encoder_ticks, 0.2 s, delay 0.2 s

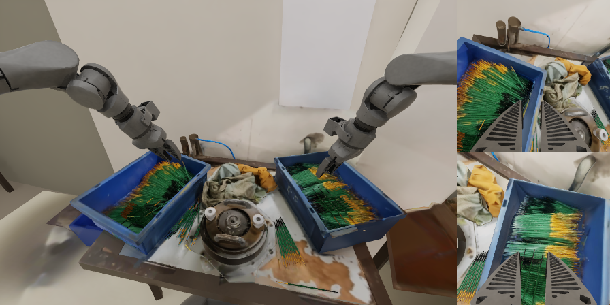R joints 50 -61 -127 -92 106 -62 -7, 446 -351 202, 31 4 -95, 38 -92 9, 51. L joints -31 71 98 -100 -133 55 29, 458 226 252, 41 -31 -85, -20 -95 25, 35. Base. Camera -116 26 636, 85 -1 -53, 0 -100 2
2617,1353,602,1006,3250,1341,1967,51,1698,2856,3167,916,532,2678,2381,35,0,0,2048

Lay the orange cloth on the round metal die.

2594,1419,612,999,3163,1377,2039,60,1698,2856,3167,916,532,2678,2381,36,0,0,2048
